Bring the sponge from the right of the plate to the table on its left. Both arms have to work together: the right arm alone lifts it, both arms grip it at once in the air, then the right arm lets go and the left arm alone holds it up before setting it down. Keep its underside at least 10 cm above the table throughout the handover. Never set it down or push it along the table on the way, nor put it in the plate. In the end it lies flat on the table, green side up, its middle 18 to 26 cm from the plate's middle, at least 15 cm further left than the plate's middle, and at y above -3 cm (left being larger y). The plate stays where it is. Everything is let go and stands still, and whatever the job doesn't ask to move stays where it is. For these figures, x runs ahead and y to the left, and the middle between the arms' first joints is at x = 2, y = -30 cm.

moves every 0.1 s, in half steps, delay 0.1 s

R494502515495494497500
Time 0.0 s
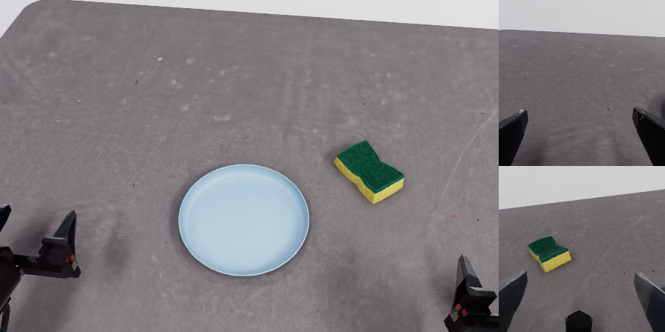C551 R575619311499520598599517497092 L434623331517522596599492485091

R490504528491488493500
R480500547488480489500
R474496562486474488500
R471496569486470486500
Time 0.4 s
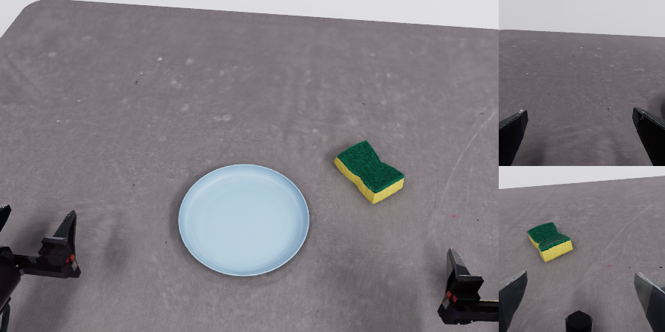C551 R574623317493532595599513503092 L434623331517522596599492485091

R471496569486470486500
R471504567484470486500
R470510565484470486500
R470514563482468486500
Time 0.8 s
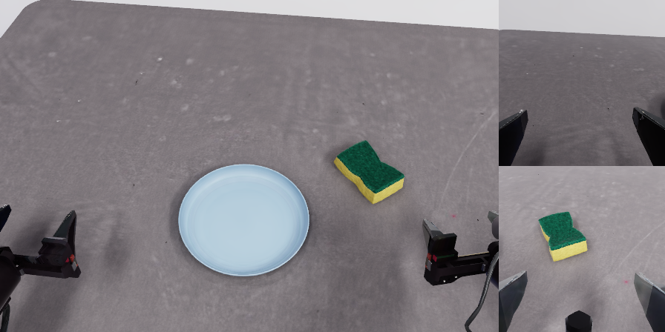C551 R569624330481545587598506519092 L434623331517522596599492485091

R470516563480468487500
R468522559478468487500
R469526553478472489500
R478520531485480492500
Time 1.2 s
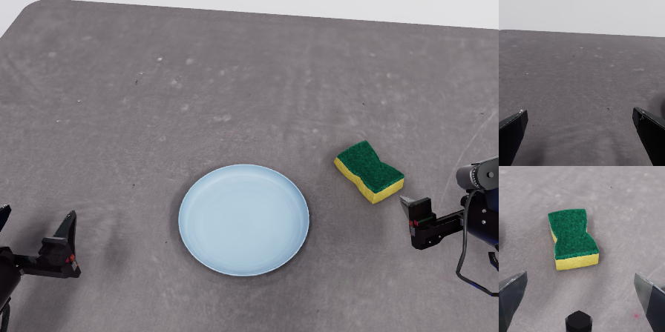C551 R565627343471558576593500536092 L434623331517522596599492485091

R481518525485482494500
R481518525485482494500
R481518525487484496500
R482516519488486498500
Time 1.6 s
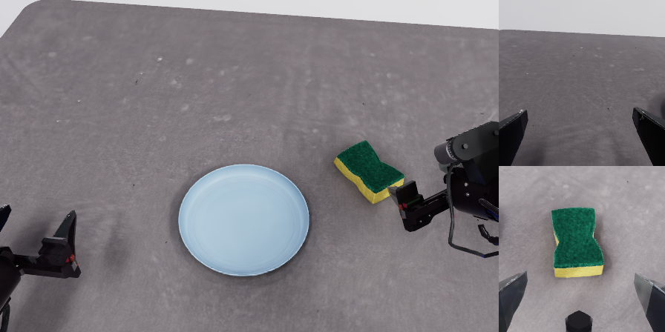C551 R563630349467566568589499545092 L434623331517522596599492485091

R486512512492488499500
R487510508494490499500
R487512508492490499500
R487512510492490499500
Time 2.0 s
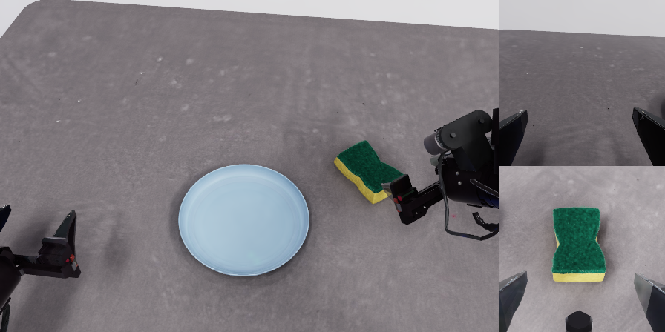C551 R562631352465570563587498550092 L434623331517522596599492485091

R487512510492492499500
R485510510492492499500
R489510508494492501500
R492508501496494501500
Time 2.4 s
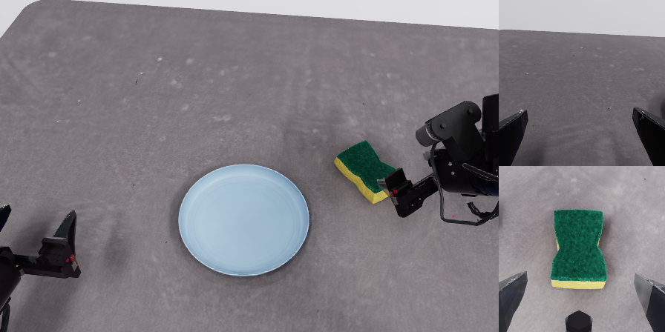C551 R560632355464572559585499553092 L434623331517522596599492485091

R494508497
R494506499
R494504499
R494504499
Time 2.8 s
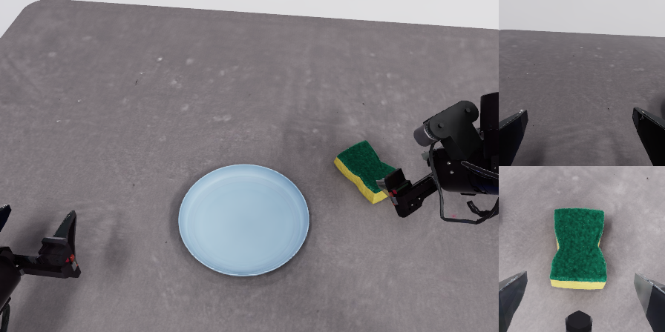C551 R560633355464573558584498554092 L434623331517522596599492485091

R494506499
R494506499
R494504499
R494504499
R494506499
R494504499
R494504499
R494506499
R489518506
R483532510
R480542517
R482542519
R486538516
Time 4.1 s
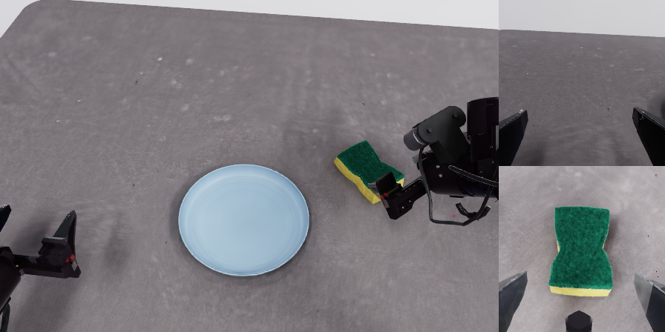C551 R558638357463573557583499555092 L434623331517522596599492485091

R488532514
R491522507
R493518505
R493518505
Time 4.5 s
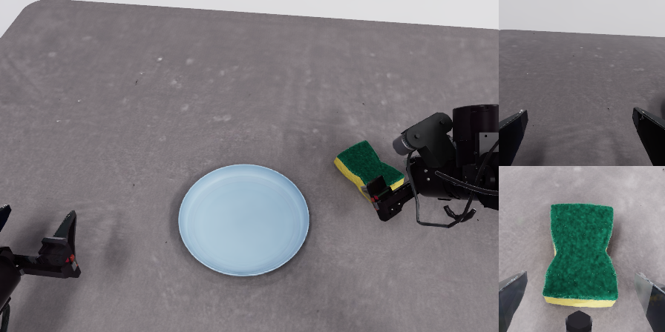C551 R557642359463573558583499555092 L434623331517522596599492485091

R491522505
R491522505
R491520505
R493516505
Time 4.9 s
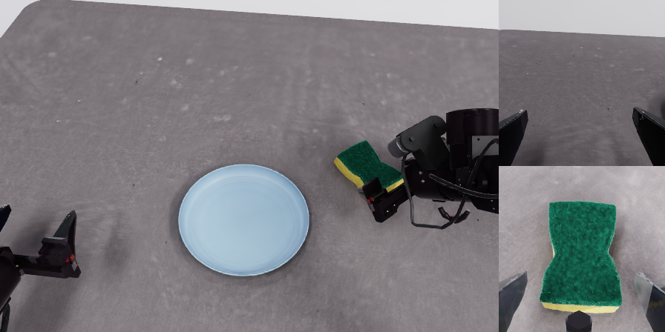C551 R556645360463573557583499555092 L434623331517522596599492485091

R494514503498500502460
R496512503498500502460
R496510501498500502460
R496508499498500502460
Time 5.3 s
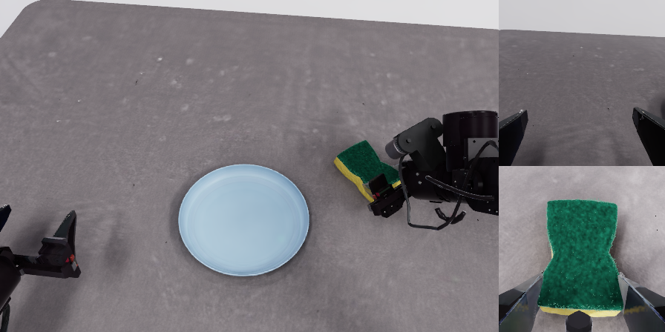C551 R556646361463573558584499555057 L434623331517522596599492485091

R496508499498500502460
R496508499498500502460
R496508499496500503460
R496508499
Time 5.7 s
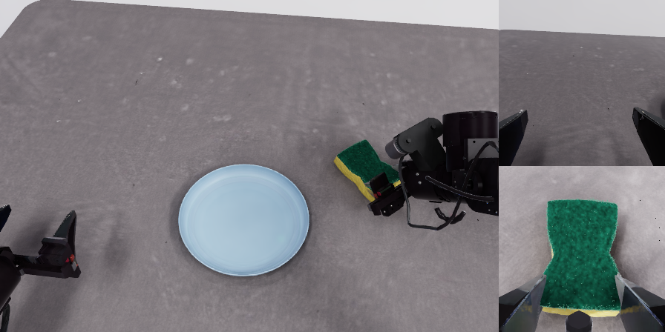C551 R556646361463573558584499555054 L434623331517522596599492485091

R495508497
R495508497
R495508497
R495508497
R495508497
R496506499
R496504499
R496504499
R495504497
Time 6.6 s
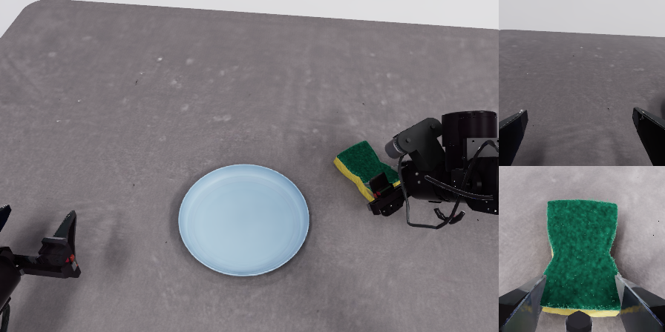C551 R556647361463573557584500554054 L434623331517522596599492485091

R498502498
R498502498
R495502497
R497502496
R498502498
R496504499
R497504496
R495484497500498500490 L511496505498508502500
R494466497500496500490 L523490509495516507500
R487450496500484500490 L543476516495530511500
R481440496502472500490 L553468521496538515500
R472444490500464502490 L557468520496540517500
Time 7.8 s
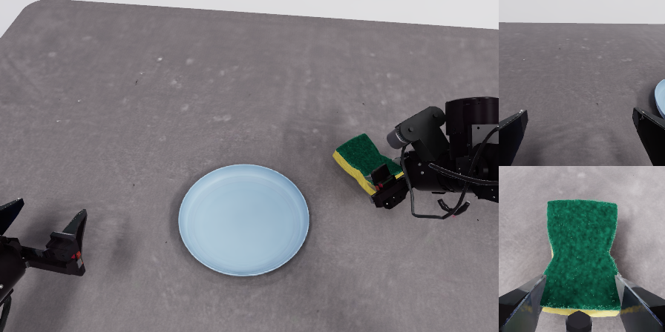C551 R554640361460573555581500559054 L439622333527529592596495473091

R470448486498462500490 L557470520496540517500
R464452485498464500490 L559472520494542517500
R457456484500464500490 L561474518494544515500
R451462480498462502490 L561476516494544515500
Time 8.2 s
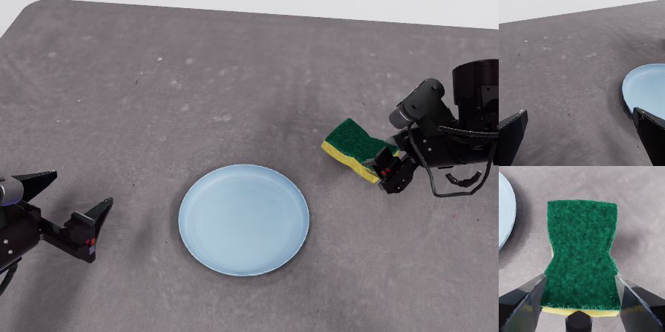C551 R549630360449573546567500575054 L449617338546538581587501450091

R449466481498462502490 L560482514492542517500
R447470479498464500490 L560484512490542517500
R445472479498464500490 L558488512488542518500
R443474480498462502490 L558488510490542515500
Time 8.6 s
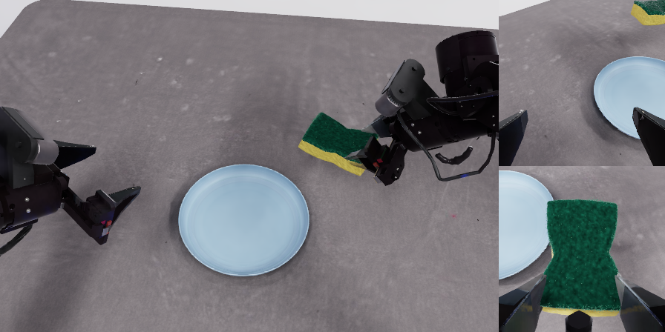C551 R540623358441573533548500588054 L460613342560548564571505429091

R445478479498464502490 L560490508490542515500
R442480478498464502490 L559490506488544516500
R440480478498464502490 L559490506488544516500
R440482476498462502490 L559492504488544516500
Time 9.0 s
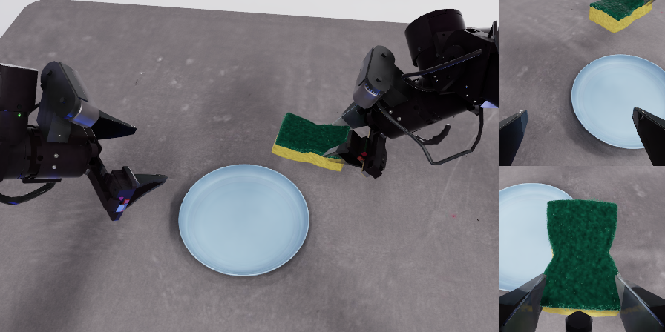C551 R529618356435573519528500596054 L471610346569559543550505413091

R444486475496466503490 L555494503488540516500
R463492481496476503490 L536498497491528509500
R470496484496480503490 L529500494491524507500
R472494488498482502490 L532500498491524507500
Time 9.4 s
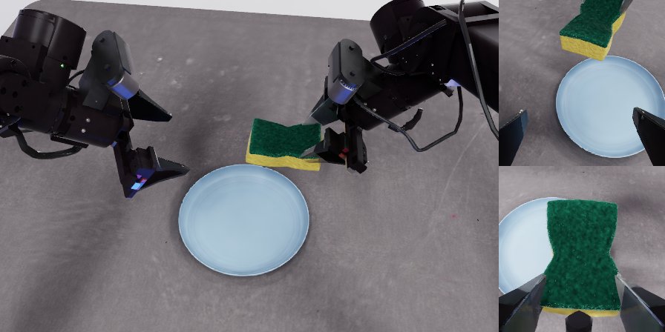C551 R521616353433573507510500599054 L479608348570566525531503405091

R468494484498482502490 L532498498493524507500
R472494486496484503490 L525500494493520507500
R482498488496488503490 L519500493494514503500
R486500490496490503490 L517502494494512503500
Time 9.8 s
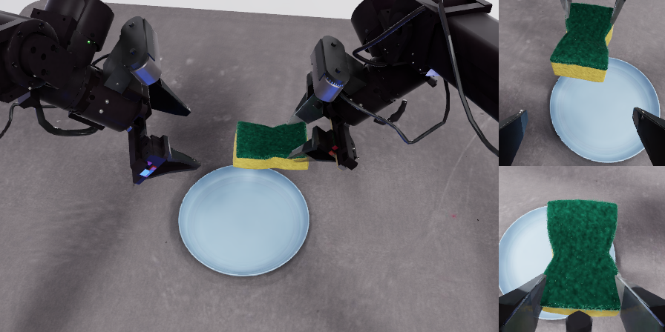C551 R516615352432574501501500600054 L484607349569570515520501402091

R485498490496490503490 L518502496494512503500
R480496489497488505490 L518502496494514503500
R480498489497488505490 L517502494494514503500
R483498490496490503490 L517502494494514503500
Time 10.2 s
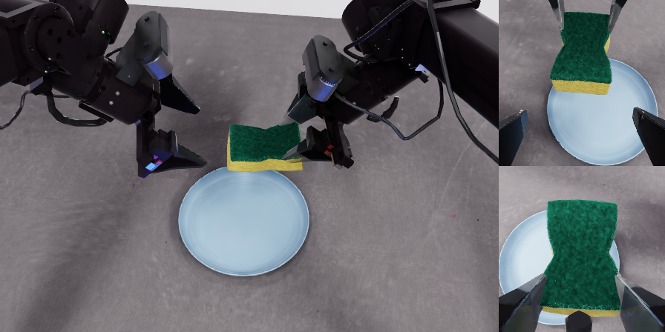C551 R514614352432574497495500600054 L486607350568572510514500401091

R489498491496494503490 L513502492494510501500
R493500491 L507504491494506499500
R497500494 L505502491
R495500495 L505502493
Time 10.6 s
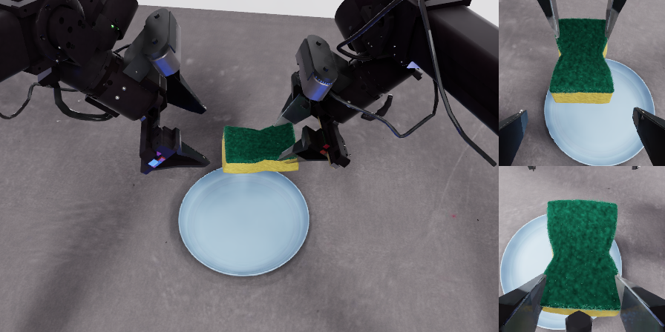C551 R512614351432574495493500600054 L488607349568573506510499401091

R495500495 L505502495
R497500494 L505504493
R497500494 L505504493
R495500495 L505502493
R495500495 L505502493
R497500494 L505502493
R495500495 L505504493
R495498495 L505502493
R495498497 L505502493
R495498497 L524514497
R495498495 L538522497
R497500494 L542524498
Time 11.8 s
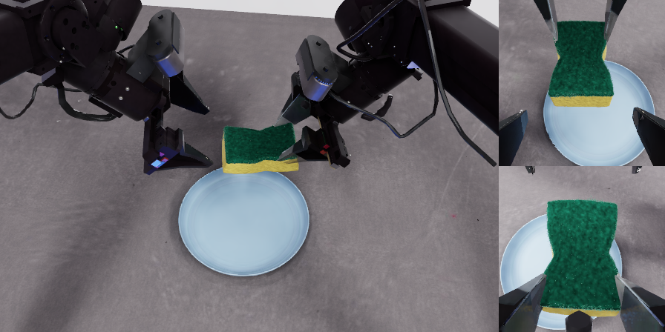C551 R512614351433574495493500600054 L490608349568573505509499400091

R497500494 L533520502
R495500495 L527518502
R495500495 L522518501
R495500495 L520516499
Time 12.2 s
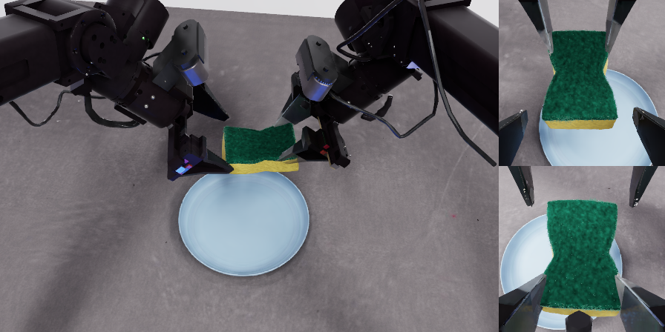C551 R512614351433574495493501600054 L495611350568573505508499400091

R495500495 L518514500
R497500494 L516514500
R495498495 L516514500
R495498495 L516512498
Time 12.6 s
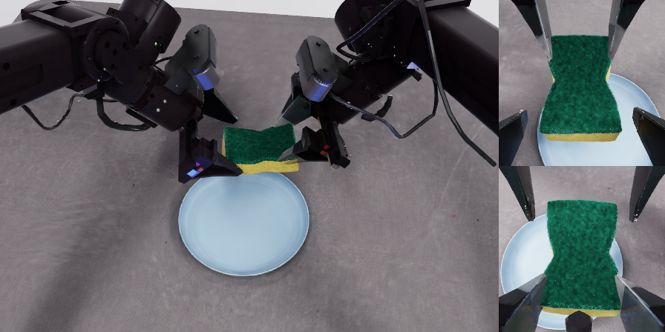C551 R512614351433574494493501600054 L498613350568573505509499400091

R495498497 L512510496498502500460
R495498497 L506508497498502500460
R495498495 L504508499498502500460
R497500494 L504508497498502500460
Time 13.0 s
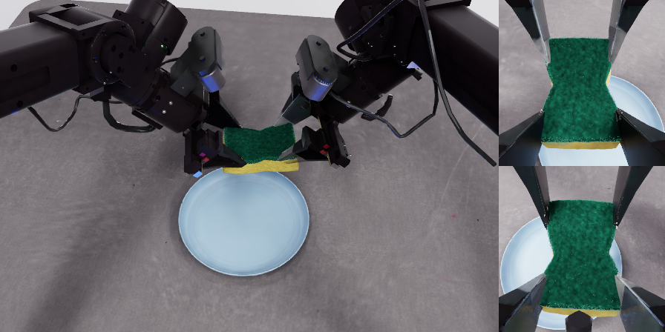C551 R512614351433574495492501600054 L499613350568573505508499400057

R495500495 L504508497496502501460
R495500495 L504508497496502501460
R495500495 L504506497498502500460
R495498495 L503506495
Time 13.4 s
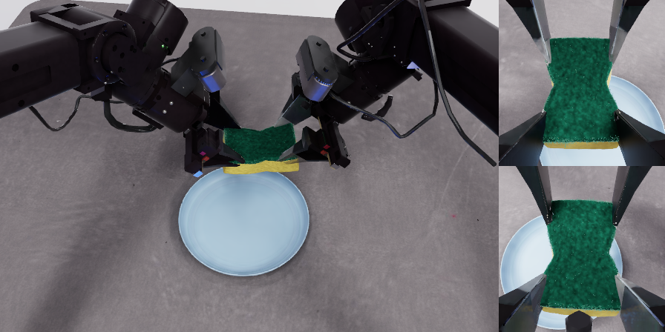C551 R512614351433574494493501600054 L500613350568573505508499400055

R495498495 L503506495
R495498495 L504506497
R495498495 L504506497
R495498495 L503506495
R495498495 L503506495
R495498495 L504506497
R495498497 L504506497
R495498497 L504504497
R495496497 L504504497
R495496497 L504504497
R495498497 L504504497
R495498497 L504504497
R497496496500498502538 L504504497
R497494496498498502538 L502504498
R500494498500500502530 L502504498
R506498501500500498511
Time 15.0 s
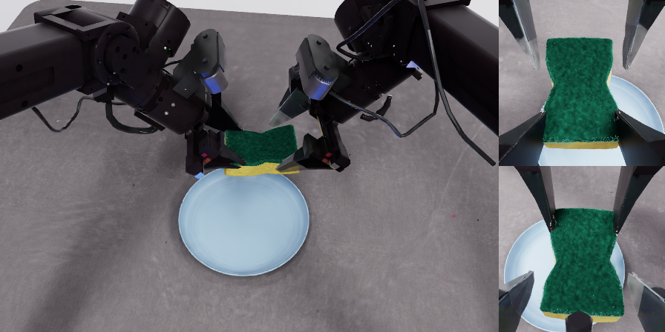C551 R511613350431572493491502600085 L500614350568573504508498400055

R519490504 L482500498
R529478504 L463500497
R535476503500508498500 L439498496500496498490
R535478503500512498500 L429496496500494498490
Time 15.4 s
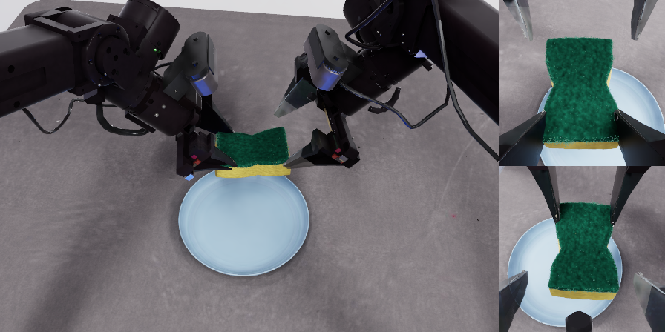C551 R514610351431572493492501600090 L495615350567574504509498400055

R535474503500514498500 L425496494500494498490
R525480503502510498500 L453496494
R523482503500512498500 L453500492500496498490
R525480505499516496500 L440502492500494498490
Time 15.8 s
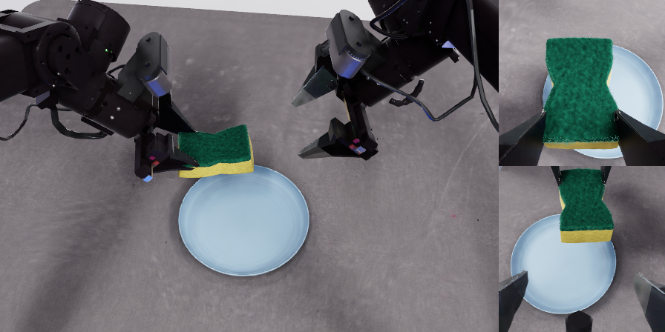C551 R519606351430572498498501600090 L483615350567573507513498401055

R533474506499520496500 L425502494500490498490
R525484507501514496500 L453498494
R521492507501512496500 L455502492500496498490
R521494507501512494500 L440506492500494498490
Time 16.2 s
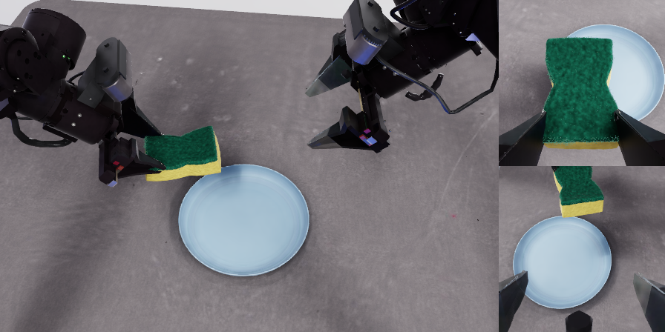C551 R522601351430571503506502600090 L472616349567573511519498402055

R525486507501514494500 L424510492500492498490
R521490507503512495500 L455504492
R515498506501508496500 L458506492499496496490
R511502507501504496500 L444512491499494496490
